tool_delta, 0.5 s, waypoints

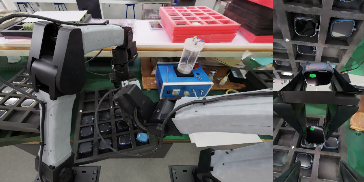R -22 385 304, -27 57 78, 94 -2 34, 55. L -50 397 365, 6 96 -27, 95 3 32, 37. Camera 516, 1 72 69, 100 -1 0

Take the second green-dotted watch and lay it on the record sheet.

R506499502499501503501 L503505497498502501493
